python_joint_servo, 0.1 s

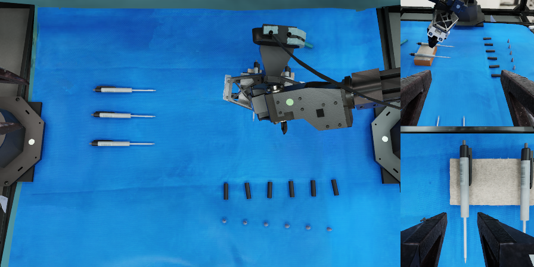R joints 0 10 21 -33 64 111, 102 -104 88, 49 -1 -87, -8 -100 -3, 28. L joints 1 -89 68 -3 25 1, -5 286 289, -2 -100 -6, -100 1 4, 63. Camera -167 20 769, 24 -1 -97, 0 -100 1
right.servo_j([0.002, 0.169, 0.363, -0.584, 1.122, 1.941])
right.gripper.move(0.028)
left.servo_j([0.010, -1.549, 1.182, -0.061, 0.439, 0.013])
left.gripper.move(0.063)

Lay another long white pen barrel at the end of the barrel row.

right.servo_j([0.002, 0.186, 0.367, -0.592, 1.122, 1.946])
